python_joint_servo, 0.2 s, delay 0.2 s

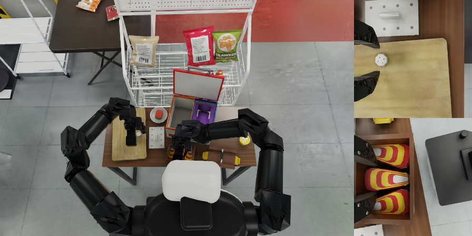R joints -87 -16 117 -97 11 9 63, 359 22 42, 0 -1 -100, 20 98 -1, 52. L joints -79 45 -95 -73 -39 -53 -54, 454 257 59, 0 0 -100, 2 100 0, 47. Camera 9 43 1347, 38 0 -93, -3 -100 -1
right.servo_j([-1.516, -0.272, 2.033, -1.690, 0.195, 0.153, 1.105])
right.gripper.move(0.052)
left.servo_j([-1.374, 0.785, -1.655, -1.279, -0.677, -0.920, -0.939])
left.gripper.move(0.047)

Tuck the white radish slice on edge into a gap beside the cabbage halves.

left.servo_j([-1.358, 0.771, -1.660, -1.257, -0.703, -0.915, -0.912])
